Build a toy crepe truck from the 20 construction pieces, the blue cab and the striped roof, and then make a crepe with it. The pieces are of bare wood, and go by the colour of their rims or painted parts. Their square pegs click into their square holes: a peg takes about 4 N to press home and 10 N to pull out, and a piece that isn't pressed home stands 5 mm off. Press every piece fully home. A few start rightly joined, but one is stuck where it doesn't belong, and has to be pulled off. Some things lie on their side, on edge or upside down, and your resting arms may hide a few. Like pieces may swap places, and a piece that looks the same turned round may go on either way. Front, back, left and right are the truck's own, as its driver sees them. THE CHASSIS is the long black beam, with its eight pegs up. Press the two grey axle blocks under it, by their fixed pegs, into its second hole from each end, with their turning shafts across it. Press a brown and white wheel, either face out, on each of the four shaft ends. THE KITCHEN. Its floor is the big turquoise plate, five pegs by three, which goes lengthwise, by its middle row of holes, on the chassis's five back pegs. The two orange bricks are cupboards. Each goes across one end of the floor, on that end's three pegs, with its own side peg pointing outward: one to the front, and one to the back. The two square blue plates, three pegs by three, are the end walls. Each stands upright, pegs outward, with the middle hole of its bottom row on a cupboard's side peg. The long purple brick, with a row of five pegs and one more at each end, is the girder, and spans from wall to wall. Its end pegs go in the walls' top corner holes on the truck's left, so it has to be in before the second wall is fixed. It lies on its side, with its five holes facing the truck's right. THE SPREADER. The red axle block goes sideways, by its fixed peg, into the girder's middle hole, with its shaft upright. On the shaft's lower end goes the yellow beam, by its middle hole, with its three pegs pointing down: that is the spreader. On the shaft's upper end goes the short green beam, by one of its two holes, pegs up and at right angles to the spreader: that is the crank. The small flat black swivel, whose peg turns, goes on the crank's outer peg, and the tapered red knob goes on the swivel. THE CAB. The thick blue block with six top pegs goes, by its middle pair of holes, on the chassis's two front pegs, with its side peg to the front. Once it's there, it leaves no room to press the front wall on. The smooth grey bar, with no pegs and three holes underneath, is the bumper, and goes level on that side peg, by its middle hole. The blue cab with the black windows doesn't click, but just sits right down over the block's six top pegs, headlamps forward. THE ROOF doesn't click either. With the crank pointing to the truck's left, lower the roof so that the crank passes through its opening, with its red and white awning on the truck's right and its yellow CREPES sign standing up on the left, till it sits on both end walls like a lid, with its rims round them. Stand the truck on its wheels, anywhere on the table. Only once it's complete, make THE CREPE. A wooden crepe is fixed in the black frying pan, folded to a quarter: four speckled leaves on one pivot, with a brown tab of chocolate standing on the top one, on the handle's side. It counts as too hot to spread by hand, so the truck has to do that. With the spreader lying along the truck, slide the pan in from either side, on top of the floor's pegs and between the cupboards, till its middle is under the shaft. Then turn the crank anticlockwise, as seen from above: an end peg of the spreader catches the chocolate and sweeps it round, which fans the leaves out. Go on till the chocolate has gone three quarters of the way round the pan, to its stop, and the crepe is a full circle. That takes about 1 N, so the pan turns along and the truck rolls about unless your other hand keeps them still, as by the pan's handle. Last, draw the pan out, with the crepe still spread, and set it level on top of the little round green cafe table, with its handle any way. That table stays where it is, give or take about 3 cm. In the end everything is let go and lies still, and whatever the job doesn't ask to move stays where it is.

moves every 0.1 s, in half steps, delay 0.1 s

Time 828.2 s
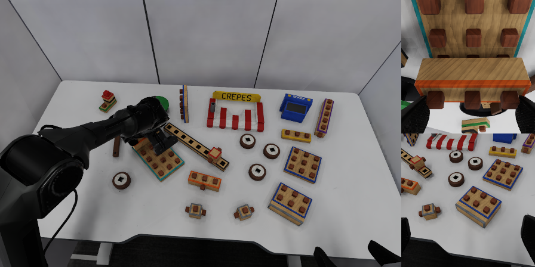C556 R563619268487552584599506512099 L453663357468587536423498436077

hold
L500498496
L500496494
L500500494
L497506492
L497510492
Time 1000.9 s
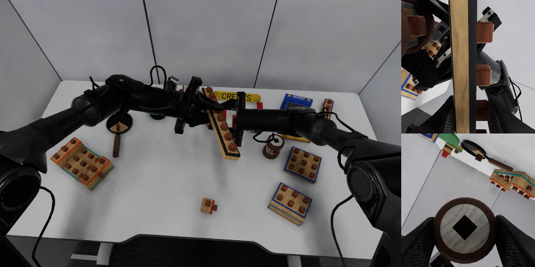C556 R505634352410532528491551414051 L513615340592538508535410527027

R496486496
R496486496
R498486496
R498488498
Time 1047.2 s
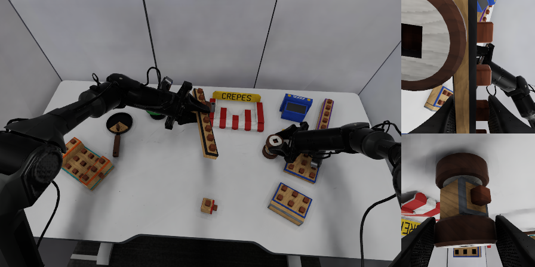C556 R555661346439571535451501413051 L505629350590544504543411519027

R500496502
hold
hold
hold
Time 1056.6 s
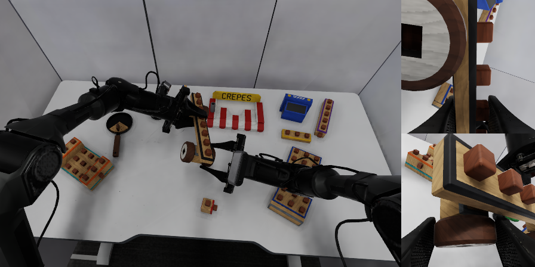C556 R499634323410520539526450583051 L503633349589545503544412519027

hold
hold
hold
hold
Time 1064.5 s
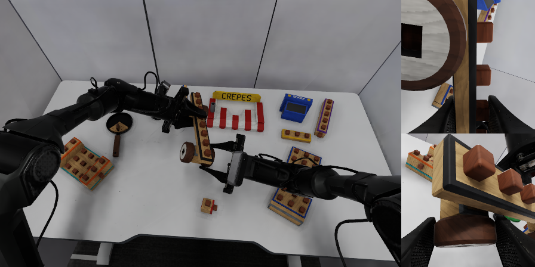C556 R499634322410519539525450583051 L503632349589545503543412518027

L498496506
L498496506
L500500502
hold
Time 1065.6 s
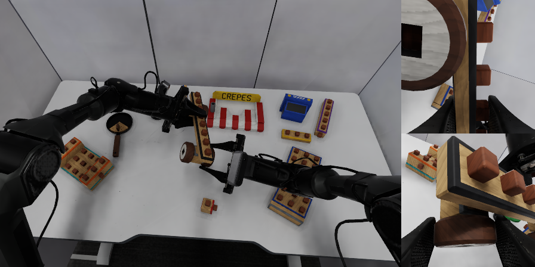C556 R499634322410519539525450583051 L503632350589545504543412518027

L498504498
L496508498
L496508496
L496508496
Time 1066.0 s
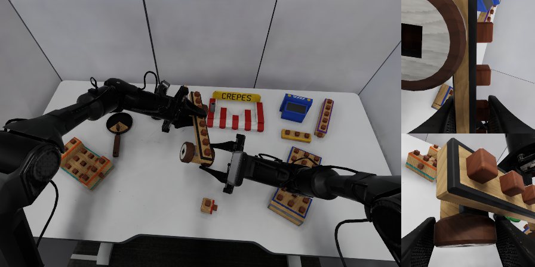C556 R499634322410519539525450583051 L503632350590544504543411517027

L498506496
L498506496
L498506496
L498506496
L498506496
L500504498
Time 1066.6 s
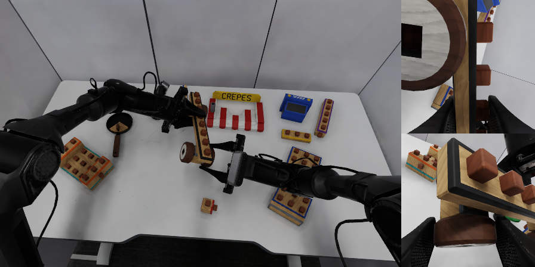C556 R499634322410520539525450583051 L503633350590544504543411518027

L500504498
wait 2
L506494498
L512484495500504502490
L506490498
L500494502500500500490
L500496502
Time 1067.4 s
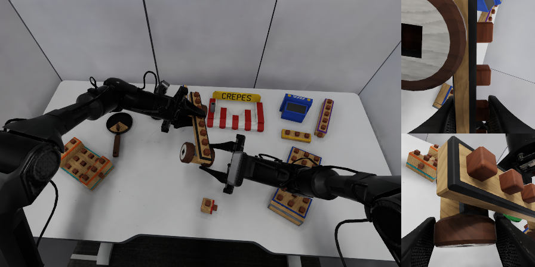C556 R499634322410520539525450583051 L502633350589545503544412517027

L500496502
L502496502
L502496500
L504496500
L504496500
L502496502
L502496502
L500496502
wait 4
L506496498
L510496493
L508496495
L506498496
L506498496
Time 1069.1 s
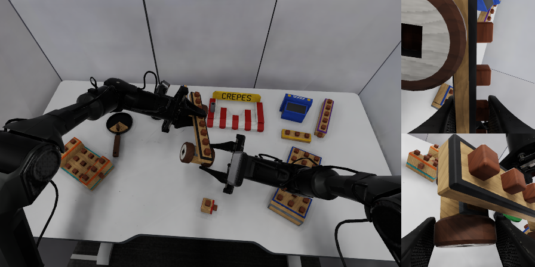C556 R499634322410520539525450583051 L503632350590544503543412518027

L506498496
L504498496
L504498496
L504496498
L504496498
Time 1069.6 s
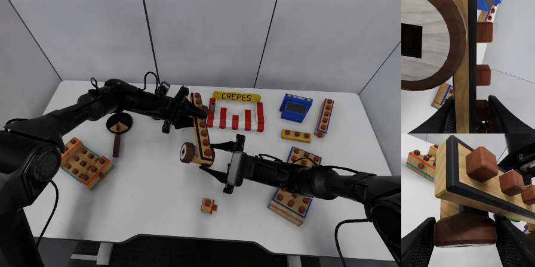C556 R499634322410520539525450583051 L503633349589544503543412518027

L502496498
hold
hold
hold
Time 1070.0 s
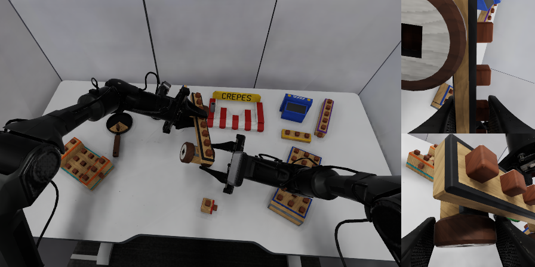C556 R499635322410520539525450583051 L504632349589545504543412518027

hold
L496500504
L492504507
L492502507
L492502507
L494502504
L494502504
L494502504
L496502504
L496502502
L498504500
L500506500
L500506500
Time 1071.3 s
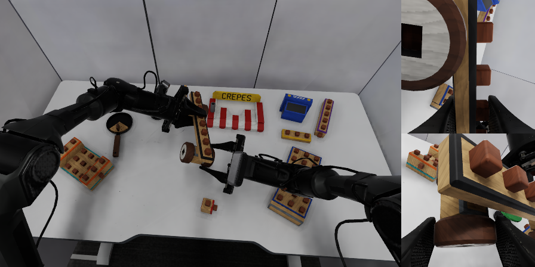C556 R499635322410520539525450583051 L503632350590544504543411518027

hold
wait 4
L498502498
hold
hold
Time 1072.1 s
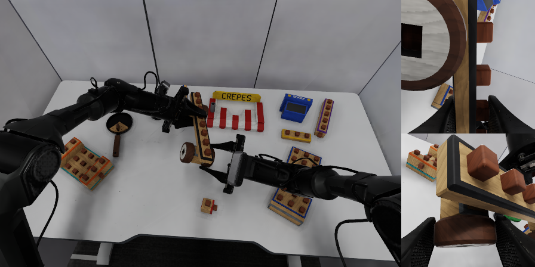C556 R499635322410520539525450583051 L503632350590544504543411518027

L498506498
L496510496
L496508496
L498506498
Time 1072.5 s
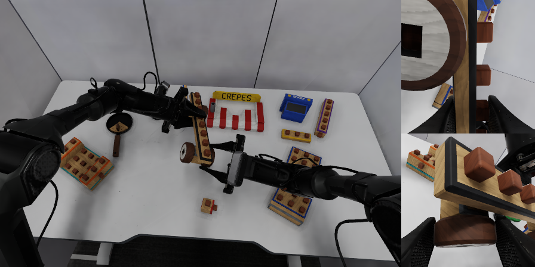C556 R499635322410520539525450583051 L503633350590544503543412517027

L498506498
L498506498
L498506498
L498506498
L500504498
L500504498
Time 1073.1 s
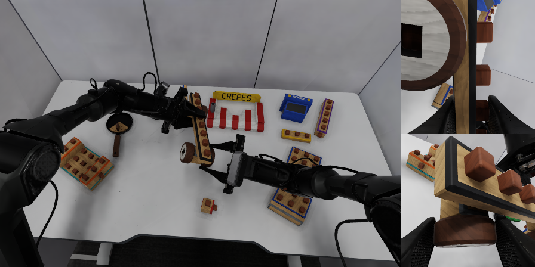C556 R499635322410520539525450583051 L503633349590544504543411518027

L500504498
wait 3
L498504498
R502498502 L498508498
R503476510503502508490 L488534495505504510490
R505454520505506516490 L479558490507508517490
R506436528510508523490 L473574488510512525490
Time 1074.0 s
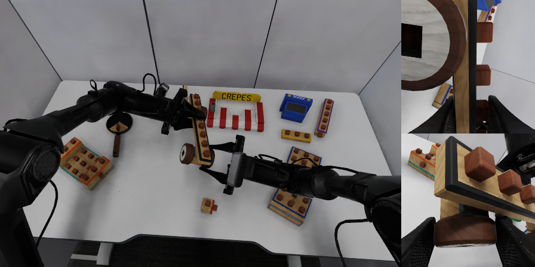C556 R499635322410521538524450583051 L502634349590544503542411518027

R507416536512512529490 L467590488512514531490
R507414536514510529490 L469584488512514529490
R511410535514510529490 L471580490512514527490
R510426529516508521490 L479558490509510517490
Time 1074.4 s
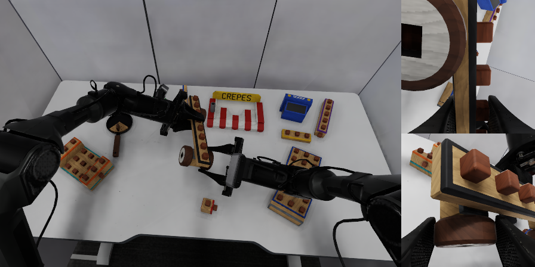C556 R498637321410521538525453585051 L502635349589546503545412518027

R510440523513506517490 L485542493507508512490
R509448519513504513490 L488534495505506508490
R510448521513504513490 L488534495505506510490
R509454519511504511490 L490528497505504508490
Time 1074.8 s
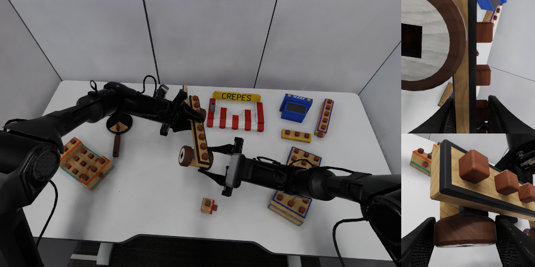C556 R498637321410521538525454585051 L502635349589546503545412517027

R509462515511502509490 L492522499502502504490
R509466513511502507490 L494516498
R507470514508502505490 L496512500502500502490
R507476512508500503490 L496506502500500500490
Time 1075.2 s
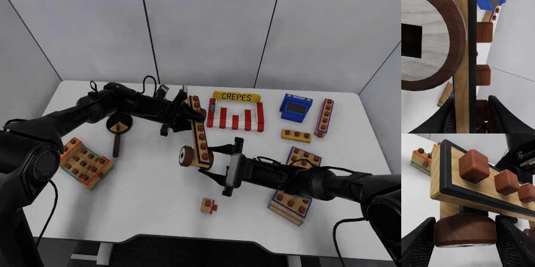C556 R498637321410521538525453585051 L502635349589545503544412517027

R507482510506500502490 L498502502500500498490
R505484508506500500490 L500498502500498498490
R505486508
R504486506
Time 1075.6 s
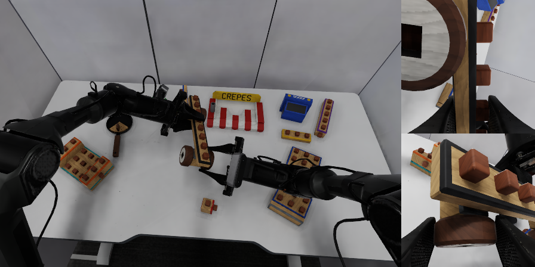C556 R498637321410522538524453585051 L502635349589545504543412517027

R505484508
R505486508
R505486508
R503484508506500502490
R502486506
R502488506
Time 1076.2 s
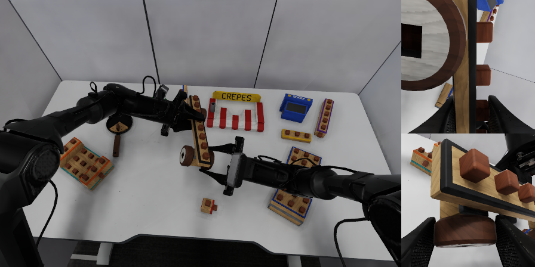C556 R499636321410522538524452585051 L502635349590544504543411518027

R502490506
R500490504
R500492504
R500492504
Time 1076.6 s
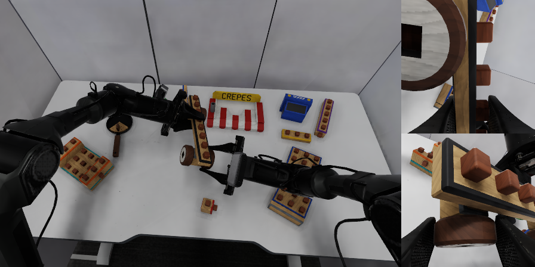C556 R499636322410522538523452584051 L502635349590544504542411518027

R500494502
R500494502
R500494502
R500494502
R500496502
R500496502
R500496502
R500496502
R500496502
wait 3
L500504500498500498490
L500506498496498494490
L498506498496498496490
L498510496
L498512496
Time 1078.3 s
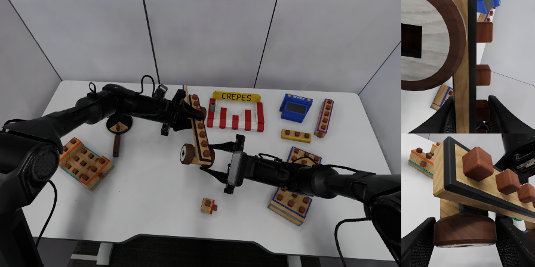C556 R499635322410521538524451584051 L502634349590542505541411520027

L498512496
L498512496
L498512496
L498512496
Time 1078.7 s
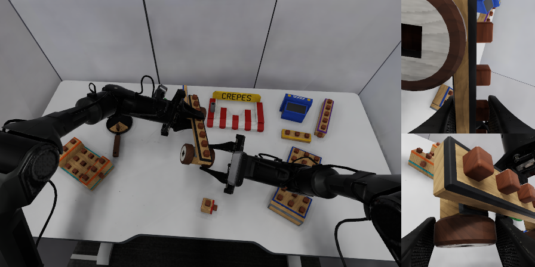C556 R499635322410521538524451584051 L502634349591542505540411520027

L498510496
L498510496
L500510496
L500508498
